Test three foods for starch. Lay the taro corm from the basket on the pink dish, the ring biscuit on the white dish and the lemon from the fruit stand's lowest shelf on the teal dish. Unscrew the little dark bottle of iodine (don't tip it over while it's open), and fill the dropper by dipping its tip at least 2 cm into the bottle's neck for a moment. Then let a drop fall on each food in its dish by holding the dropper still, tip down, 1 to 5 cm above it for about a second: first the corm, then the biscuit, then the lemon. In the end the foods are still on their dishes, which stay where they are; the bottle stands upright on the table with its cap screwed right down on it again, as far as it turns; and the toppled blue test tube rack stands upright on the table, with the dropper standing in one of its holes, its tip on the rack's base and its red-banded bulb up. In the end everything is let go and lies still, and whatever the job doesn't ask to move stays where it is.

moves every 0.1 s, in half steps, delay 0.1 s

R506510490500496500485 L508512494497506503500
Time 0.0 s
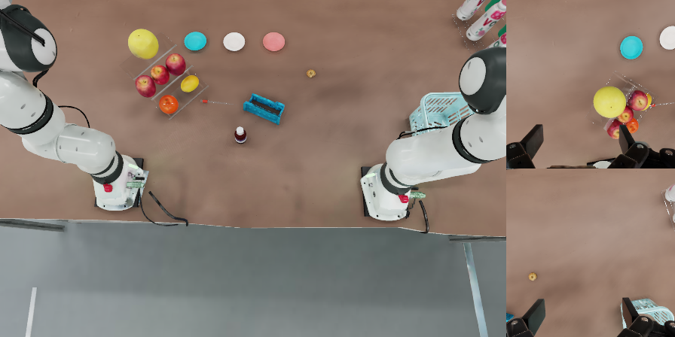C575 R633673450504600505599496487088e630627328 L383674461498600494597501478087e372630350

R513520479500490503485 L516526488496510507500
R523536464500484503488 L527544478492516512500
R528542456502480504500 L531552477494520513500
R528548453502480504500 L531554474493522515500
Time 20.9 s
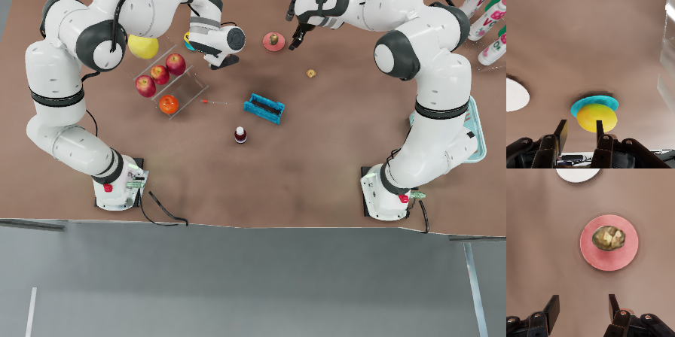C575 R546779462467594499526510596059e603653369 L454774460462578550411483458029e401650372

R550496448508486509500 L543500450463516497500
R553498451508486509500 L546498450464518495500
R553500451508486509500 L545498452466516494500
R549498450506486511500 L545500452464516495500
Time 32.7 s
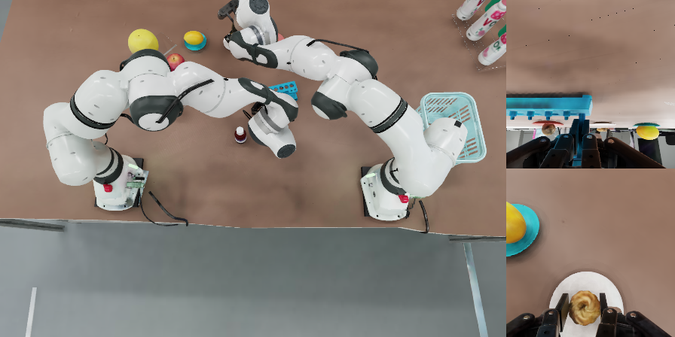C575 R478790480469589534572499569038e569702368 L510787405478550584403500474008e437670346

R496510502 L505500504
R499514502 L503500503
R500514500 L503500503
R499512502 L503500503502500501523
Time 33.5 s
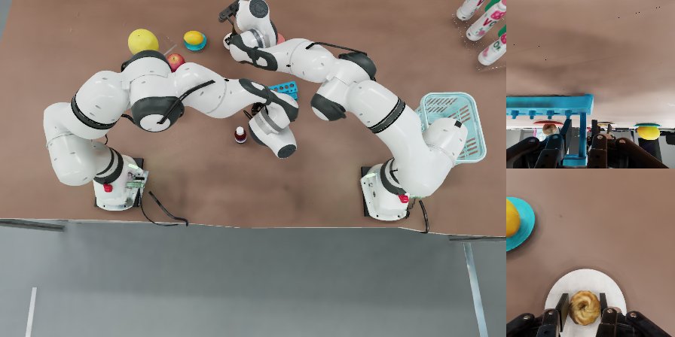C575 R477793481468589534572499569038e569705369 L510787406478549584403500474031e438671346

R497502500500500503513
R500502500499498502513
R500502500500498500508
hold
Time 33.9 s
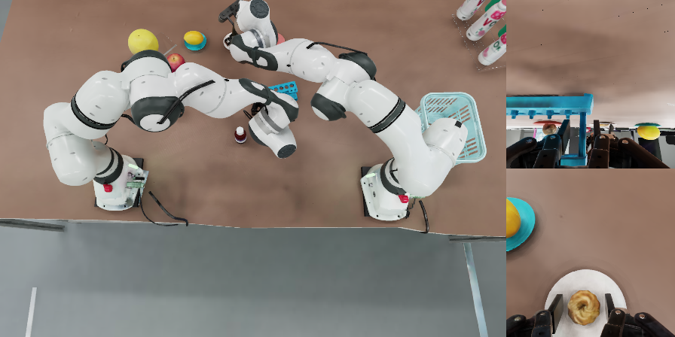C575 R477793481468588534572500570051e569705369 L510787406478549584403500474031e438671346

hold
hold
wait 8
R505476497 L503494487
R509450492 L505486476
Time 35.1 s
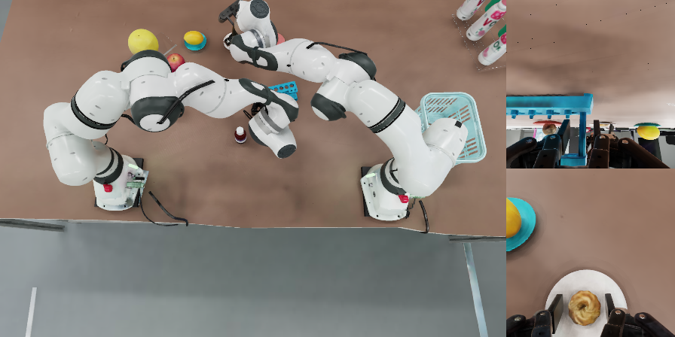C575 R477792481467588534572500570051e569701368 L511787405478550584403500474031e438670345

R512438468497496497500 L510474458
R513444448497492495500 L511468451
R510472455498494496500 L507478464
R508484454498492496500 L506474466
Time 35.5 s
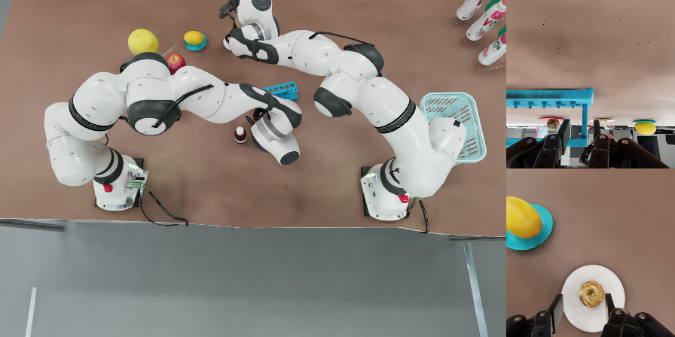C575 R479780474468589532569499572051e568687364 L513781396478549584403500475031e437668342

R509492444498486493500 L509466460
R507486434498486493500 L507442456500500500540
R506482439498488493500 L502430464502502501540
R508492454498490493500 L494442482500502500540
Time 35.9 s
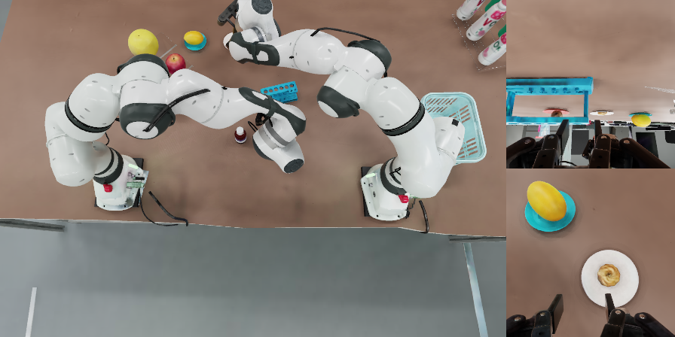C575 R480778462469591528562497579051e568677358 L515771388479549584403500475042e435662339

R508492448498490493500 L479474479500516500540
R505486436497486492500 L467498468499532502536
R505482425497484492500 L453504462498542499528
R509484428497484492500 L455492466497540497519
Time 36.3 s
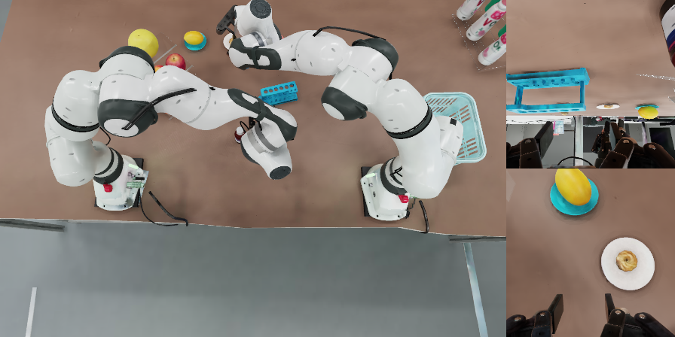C575 R480776451471593524554495584051e569669353 L509768381494550587400499494078e426652336

R512486431497486492500 L458486469498538499510
R509486428497486492500 L456490465498538499500
R506482429497484492500 L458494463498538499500
R508484430497484492500e521460479 L458496463498538499500
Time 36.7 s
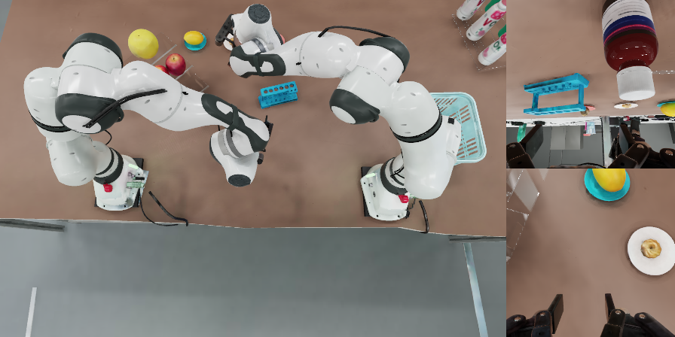C575 R482773437474595519544494590051e571660347 L500766374518551584402499522088e413640333

R509484431497484492500 L458502466498538499500
R509484431497486492500 L459510465498540499500
R511486430498486490500 L459516465498540499500
R509486428498484490500 L461518466498538499500
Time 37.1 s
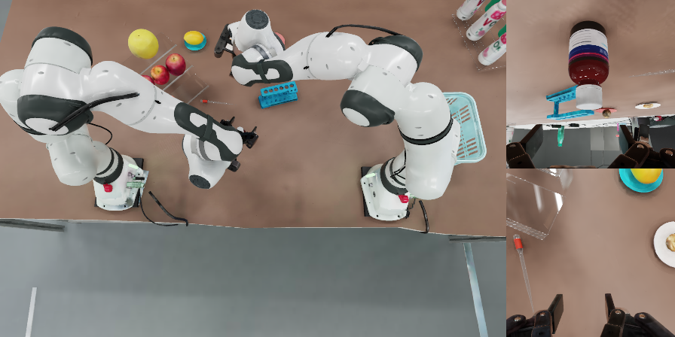C575 R483770423478596514533494594051e575653342 L492767366541552575413499548088e402633330

R508484430498484490500 L462522464497538497500
R510482434497486492500 L464524466496538499500
R509482431497486492500 L464530468497538500500
R511486430498484490500 L465530470498538499500
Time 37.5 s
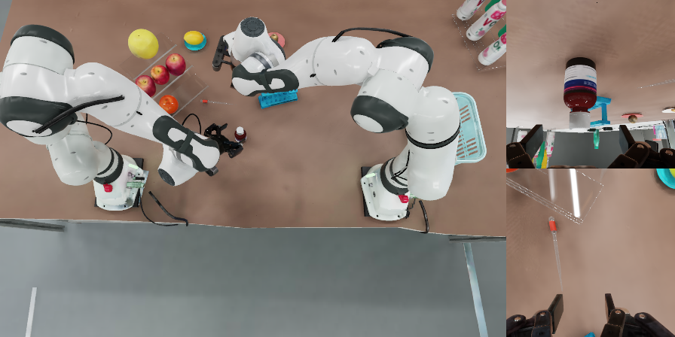C575 R484766409482598510522495597051e578648336 L484773358559553560429499570088e397631328

R509484431498484490500 L482520481498522499500
R508484433497486492500 L494504498498506499500
R510484434497486492500 L510494501
R509484431499484492500
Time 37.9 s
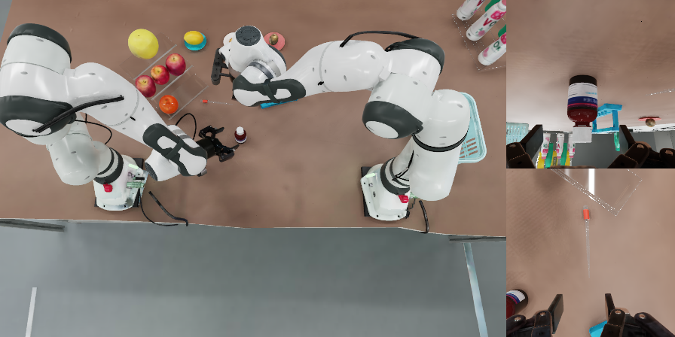C575 R485763395487599506511496599051e582644332 L481775356565553554436500577088e396630329

R508484430499484492500
R511484430497486492500
R511484433497486492500
R510484434498484490500
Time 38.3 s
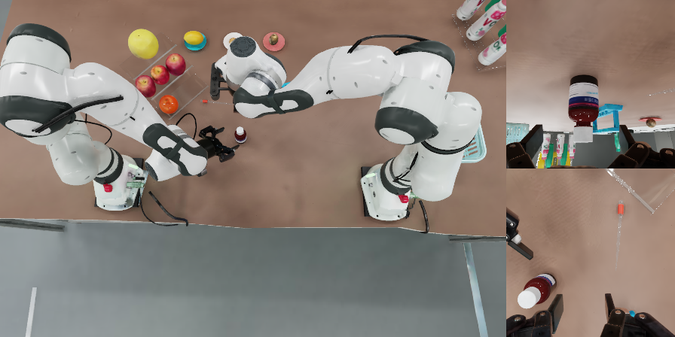C575 R486760381492600503499497600051e585640328 L481775356565553554436500577088e396630329

R506490460500490494500
R506492466500494494500e513492501
R508492467500492494500e514492502
R505488454500490494500
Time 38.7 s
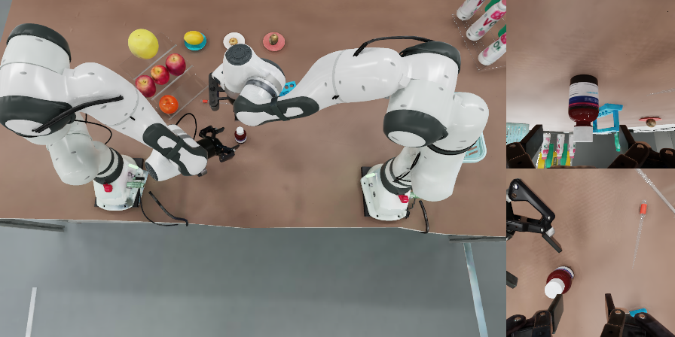C575 R487759372496600501492498600051e587639326 L481775356565553554436500577088e396630329

R504490474
R506496484500496497500
R507496482498496496500
R504494474498496496500
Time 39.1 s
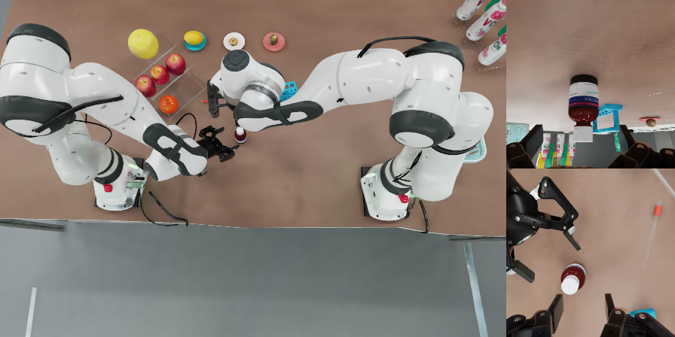C575 R487757367498600500488499599051e588638325 L481775356565553554436500577088e396630329

R503492481500496497500
R503496487
R505496486500496497500
R504496483
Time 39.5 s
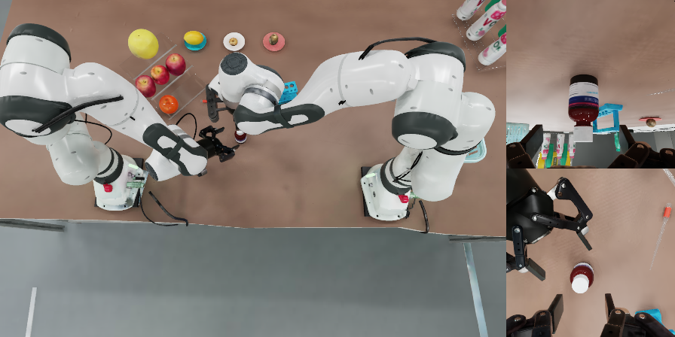C575 R487757363499600500485500599051e589637325 L481775356565553554436500577088e396630329

R503494484500496497500
R504496493
R504498498
hold
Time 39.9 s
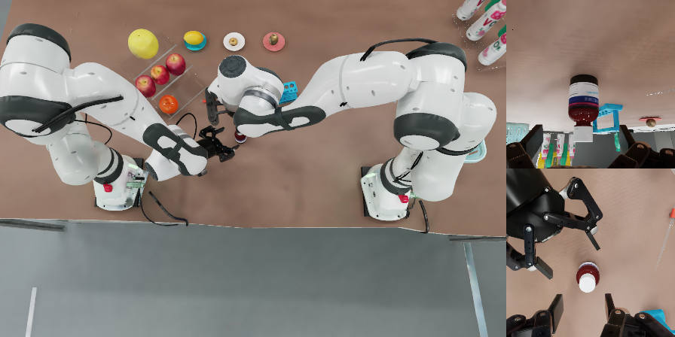C575 R488756361500600499484500599051e589637324 L481775356565553554436500577088e396630329

hold
hold
R501514498 L508510507
R501528498 L514518512
R500554500 L525536519
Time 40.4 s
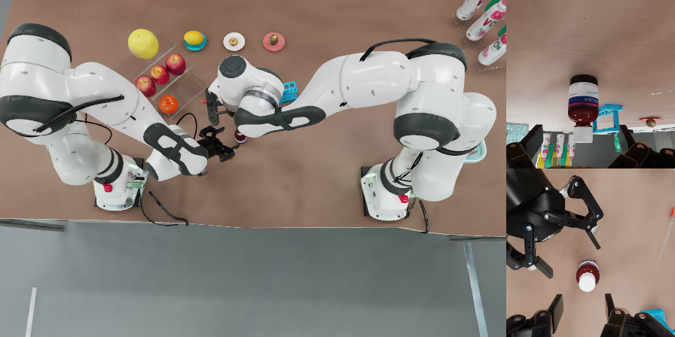C575 R488758361500600500484500599051e588638324 L482776357565554554436500577088e399632330

R496566502 L530544523
R497560500 L530542521
R497546500 L527534518
R498530499 L519522511
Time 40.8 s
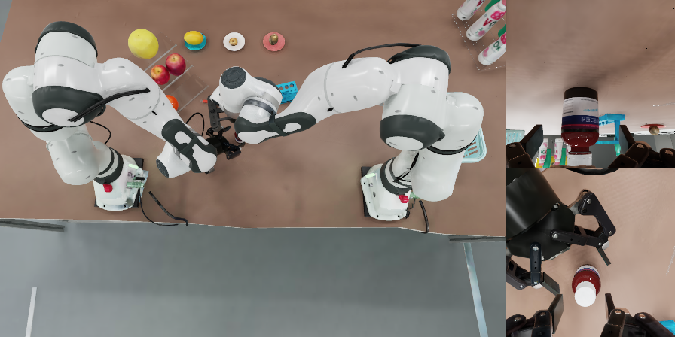C575 R488770362500600500484500599051e583641325 L488784361565554554436500577088e408637336

R497524500 L516518509
R497520500 L510514506
R497514500 L509512505
R498508499 L506508502
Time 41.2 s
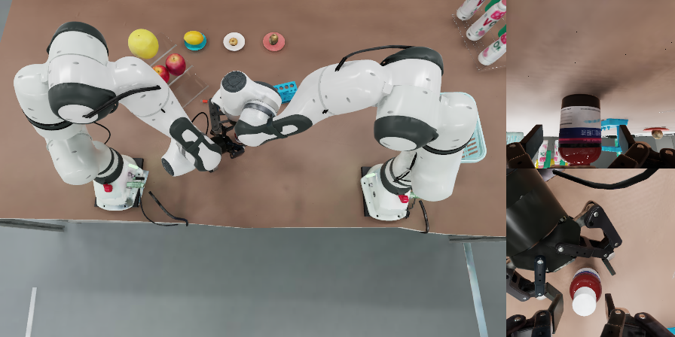C575 R488774362500600500484500599051e581642326 L490787363565554554436500577088e411639338

L503502500
R498502499500500500460 L501500498500502497460
R499502502500500500460 L500500497500502497460
R499500502500500500460 L500500500500500497460
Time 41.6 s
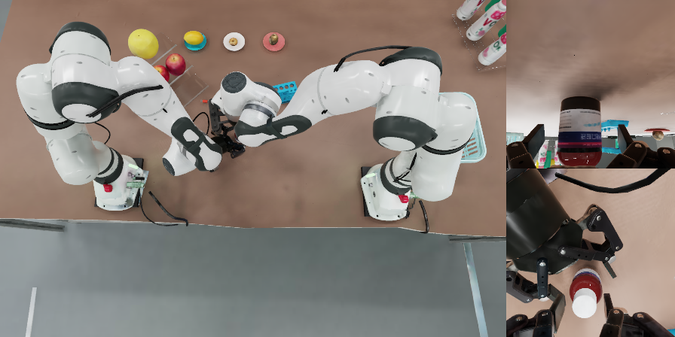C575 R488774361500600500484500599039e581643326 L490788363565553554436500577075e412640339

R499500502500500500461 L501500498500500500460
R498500499500500500470 L501500498500500500460
R498500499500500500472 L501500498500500500460
R500500500500500500472 L500500500500500500460
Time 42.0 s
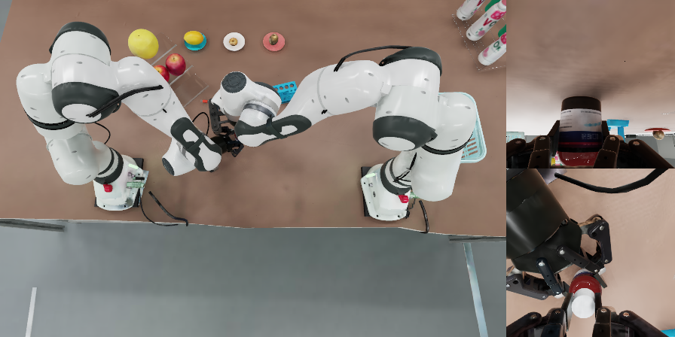C575 R488774362500600500484500599028e581643326 L490788363565553554436500577048e412640339

R500500500500500500472 L500500500500500500460
L500500500500500500460
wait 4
R500500500500452500490
R500500500500406500490
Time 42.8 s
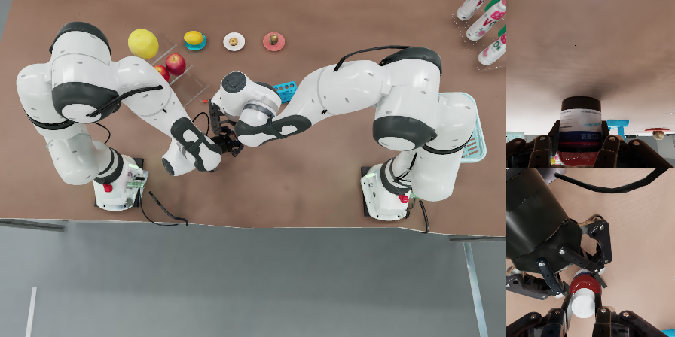C575 R488774362501600501469500595028e581643327 L490788363565553554436500577048e412640339

R500500500499392502490
R500500500499394502490
R500500500499392502490
R500500500500392500490e511500533
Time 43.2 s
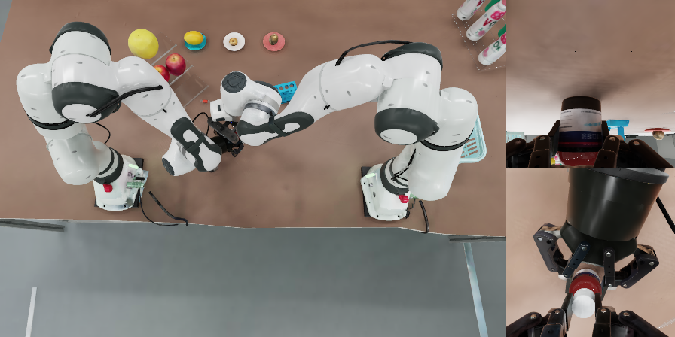C575 R488774362500600500410500543028e582642330 L490788363565553554436500577048e412640339

R500498500500422500490e510500528
R500496500499454502490
R500498500500432500490
R500500500500400500490
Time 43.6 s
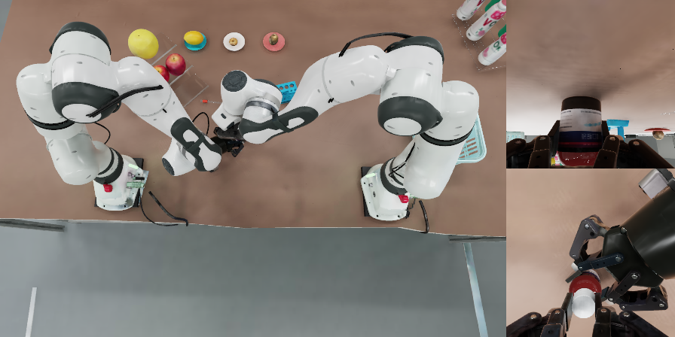C575 R488774362500600500401500489028e584642334 L490788363565553554436500577048e412640339

R500500500497422500490
R500500500497452500490
R500486500500478500490
R500476500
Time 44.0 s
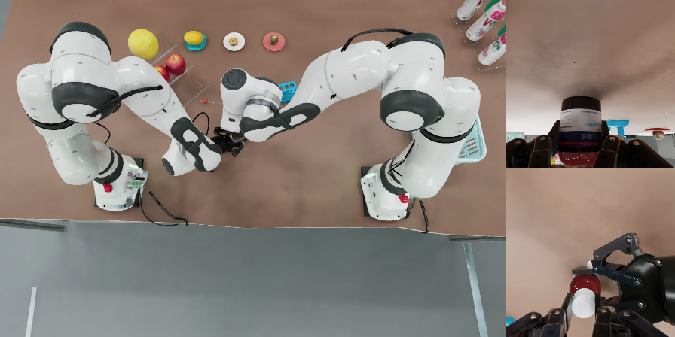C575 R488773361500600499414500449028e585642336 L490788363565553554436500577048e412640339

R500470500
R500482500
R503490500
R503488500
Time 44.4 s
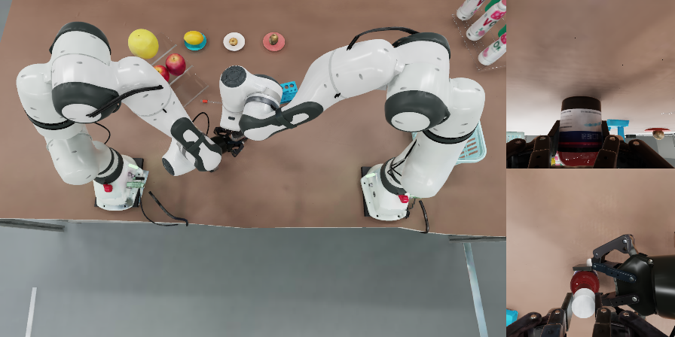C575 R488769361500600500414500450028e587641335 L490788363565553554436500577048e412640339

R503482500
R504482501
R503484500
R503488500
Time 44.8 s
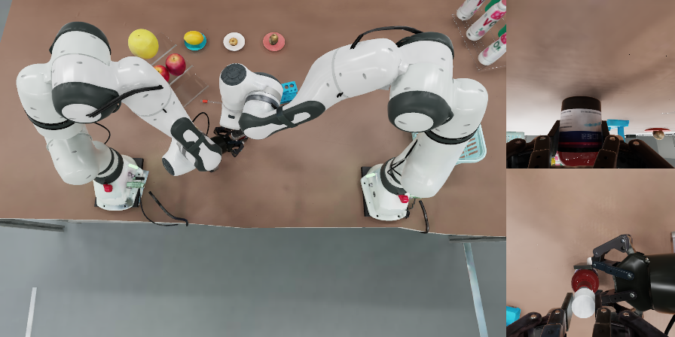C575 R488766361500600500414500450028e588640334 L490788363565553554436500577048e412640339

R503492500
R503496503
hold
hold
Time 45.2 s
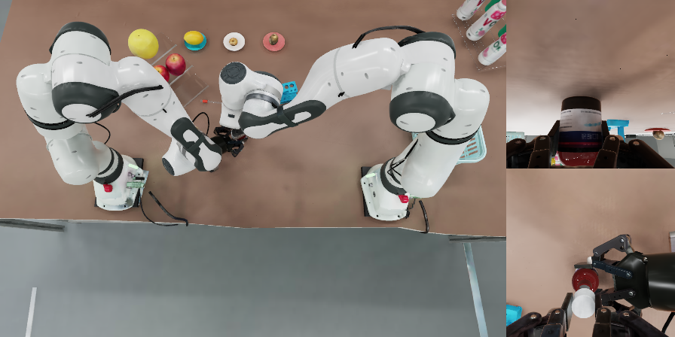C575 R488765361500600500414500450028e589639334 L490788363565553554436500577048e412640339

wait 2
R510490506500502500490 L500500500500500500540
R518480513500504500490 L500500500500500500540
R534466525500508500490 L500500500500500500540
R540460530500510500490 L500500500500500500533
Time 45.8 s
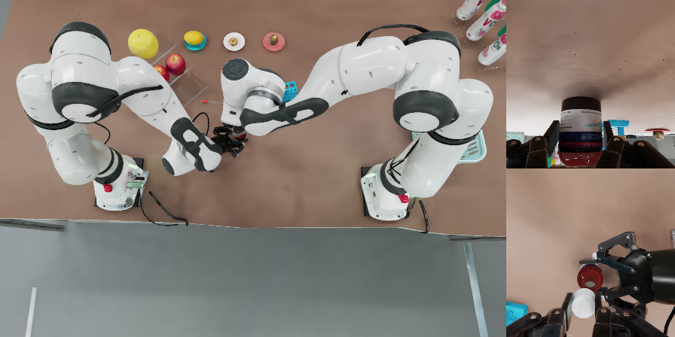C575 R491761364500600499412500452028e592637333 L490788363565553554436500577063e411639338

R543458532500510500490 L491476492500500500524
R542458531500510500490 L482454484500500500515
R536466526500508500490 L470432479500500500506
R531472522500506500490 L469432481
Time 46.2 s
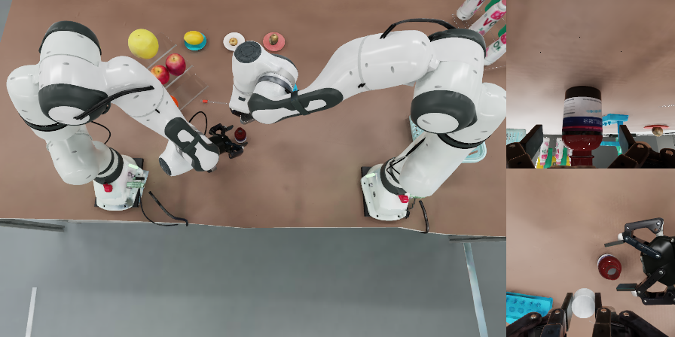C575 R499752371500600500409500459028e599633331 L488780360566553553437501577088e404635335

R525476517500506500490 L470436482
R516484512 L481456489
R525474519500506500490 L479462500494488500460
R536466526500510500490 L475464513487476499460
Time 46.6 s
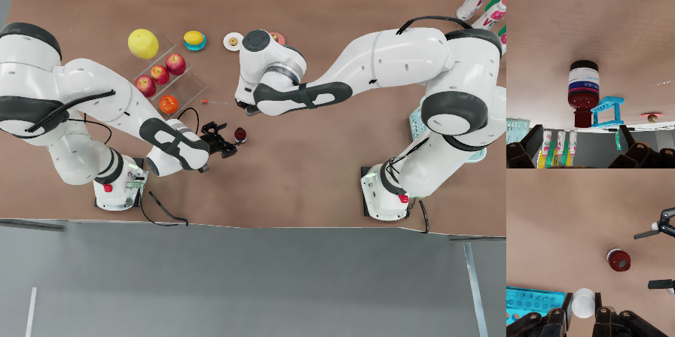C575 R503748374500600499407500462028e604631329 L483770359564554554434502575085e390629327

R546454535501510498490 L477458520483468498460
R543456530500510500490 L476460524483468498461
R539462528500510500490 L474476530482466500470
R542460534500510500490 L475476534482466500480
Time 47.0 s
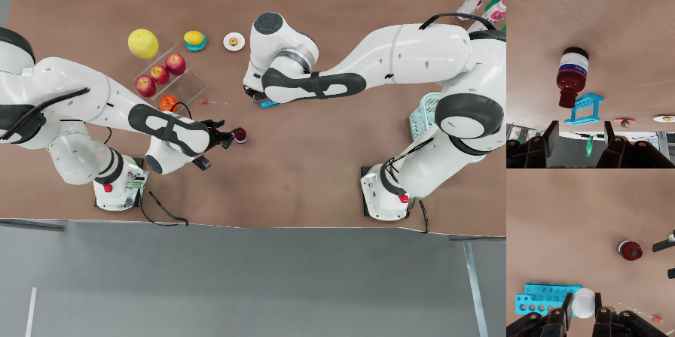C575 R512738381500600500405500470028e610629326 L478763363552561561419513557047e381626323

R542456531500510500490 L475478534482466500489
R540456530500510500490 L473482535482466500500
R542460531500510500490 L473486535482468500500
R541460533500510500490 L473486537480468499500
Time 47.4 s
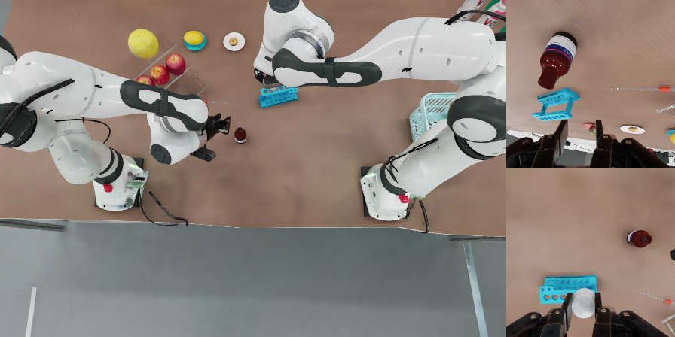C575 R520729388500600500403500477028e615627323 L473759371537568563408520532036e376626322

R541458533500510500490 L473490537480468499500
R539456531498510499490 L473492537480468499500
R542458531498510499490 L473496535480466499500
R541458533500510500490 L473496535479468500500
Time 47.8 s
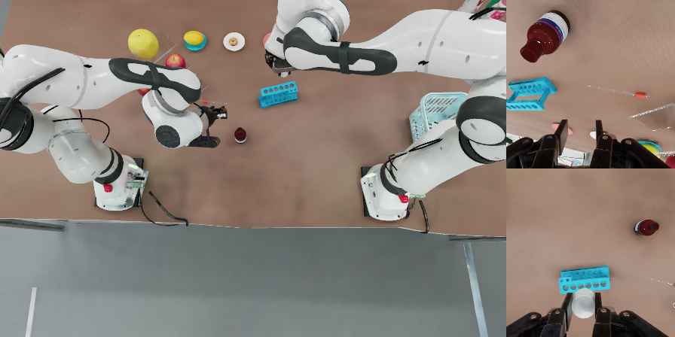C575 R529720395500600499401500485028e620626321 L467757379523577560403526505036e373625322

R541458533500510500490 L471502536480468501500
R539456531500508500490 L473504537480468499500
R541458533500508500490 L474508536480468499500
R541458533500510500490 L475512534480468499500
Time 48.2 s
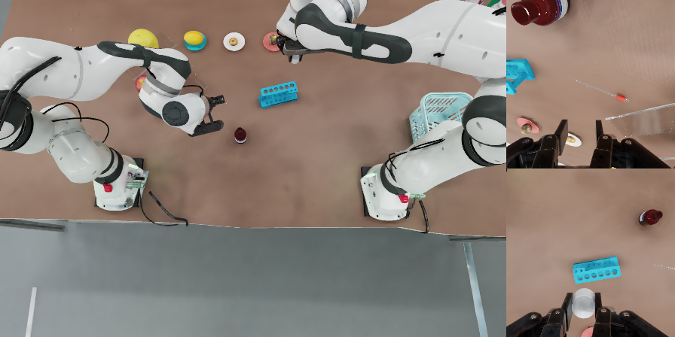C575 R537711402500600499400500492028e623626319 L461758387511585552406526478036e373625324

R542458531501510498490 L477516533479468500500
R541456533501510498490 L477518533479468500500
R542458534501510498490 L479522530479466500500
R542458534500512500490 L481524528480468499500
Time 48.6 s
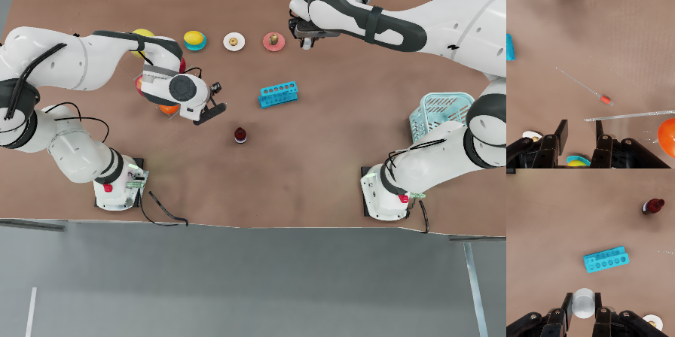C575 R545702408500600500400500499028e625626319 L456761394500591540415522452036e376626328

R523476520500506500490 L483530522480468499500
R506494505 L483534522480468499500
R497506497 L486538519480468499500
L490540518480468499500
